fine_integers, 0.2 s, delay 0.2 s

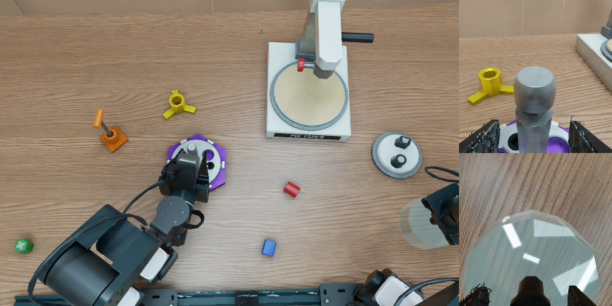R 161 -409 81, 8 -19 -98, -91 -41 0, 49. L 305 112 95, 96 -21 -20, -21 -98 2, 45. Camera 26 45 903, 33 -1 -94, -3 -100 1
16070,-40874,8060,25338,-16369,2640,4918,30513,11181,9488,23102,-2282,18864,4499

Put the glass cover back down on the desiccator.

15814,-40680,7259,25393,-16391,2441,687,28600,12169,12626,23468,-2101,18863,4568
